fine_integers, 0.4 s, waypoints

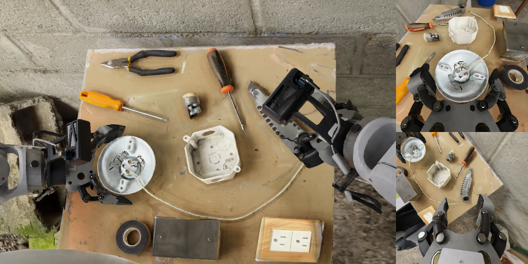R 370 -162 143, 40 58 -71, 82 -57 0, 67. L 322 137 30, 20 -89 -40, -98 -22 0, 121. Camera 106 -192 956, 29 22 -93, 9 -98 -20
37042,-16247,14296,-23208,-12095,-9574,6710,32195,13721,2958,16983,-13612,11075,12060

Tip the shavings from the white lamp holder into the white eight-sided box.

36959,-16282,14302,-23200,-12122,-9580,6772,32264,13770,2984,16989,-13630,11085,11490
